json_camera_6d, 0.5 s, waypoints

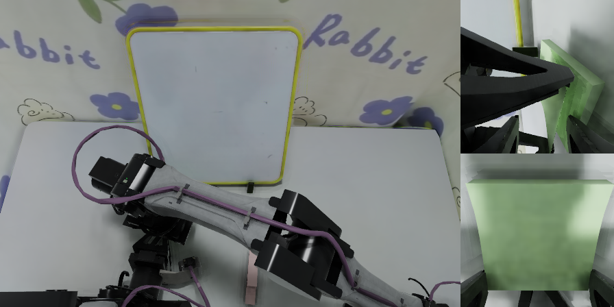R -140 159 690, -5 52 85, 96 28 -11, 75. L -144 165 684, 13 -72 68, -5 68 73, 36. Camera 728, 0 -38 -92
{"right": {"position": [-0.140, 0.159, 0.690], "rotation": [0.292, -0.807, 0.514, 0.955, 0.275, -0.110], "gripper": 0.075}, "left": {"position": [-0.144, 0.165, 0.684], "rotation": [0.991, 0.125, -0.051, -0.048, 0.678, 0.734], "gripper": 0.036}}

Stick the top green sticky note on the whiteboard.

{"right": {"position": [-0.139, 0.160, 0.693], "rotation": [0.294, -0.807, 0.513, 0.955, 0.273, -0.117], "gripper": 0.073}, "left": {"position": [-0.146, 0.169, 0.689], "rotation": [0.988, 0.146, -0.046, -0.070, 0.695, 0.715], "gripper": 0.035}}
